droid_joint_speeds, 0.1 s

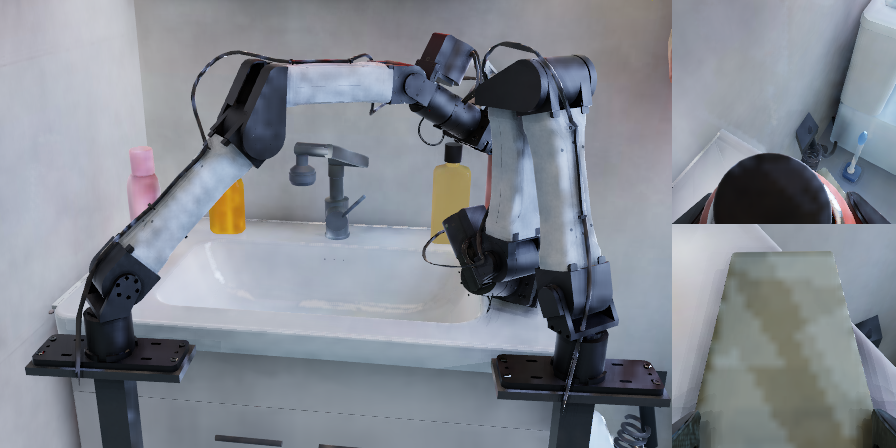R joints 34 107 13 52 54 37, 296 -276 143, 81 -44 -39, -48 -88 -1, 65. L joints -54 139 135 -26 5 3, 387 -246 354, 44 -75 -49, -87 -50 0, 49. Camera -853 -76 659, 93 9 -35, 9 -100 0

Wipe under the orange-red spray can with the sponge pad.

[0.26, -0.11, -0.04, -0.31, 0.22, 0.35, 0.74, 0.00, 0.00, 0.00, 0.00, 0.00, 0.00, 0.93]
